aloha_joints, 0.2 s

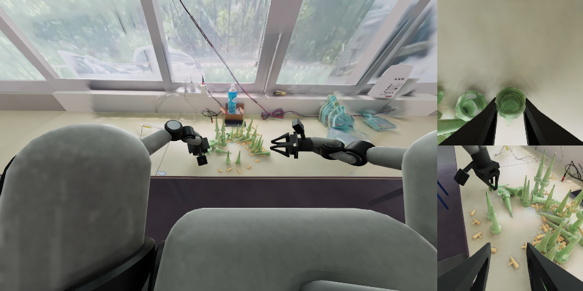R joints -40 86 -64 -111 53 -21 -40, 445 -184 150, 35 86 -38, 93 -37 0, 39. L joints -27 49 -35 -109 -58 -36 -71, 508 154 20, 23 -2 -97, -28 96 -9, 28. Torso joints 549. Base. Camera 66 57 531, 70 0 -71, 0 -100 0
[-0.467, 0.851, -0.616, -1.907, -1.006, -0.633, -1.239, 0.31, -0.699, 1.498, -1.114, -1.938, 0.927, -0.375, -0.703, 0.43, 0.549, 0.000, 0.000, 0.000]

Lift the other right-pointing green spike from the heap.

[-0.467, 0.862, -0.616, -1.917, -0.982, -0.633, -1.244, 0.26, -0.699, 1.498, -1.114, -1.938, 0.927, -0.375, -0.703, 0.45, 0.549, 0.000, 0.000, 0.000]
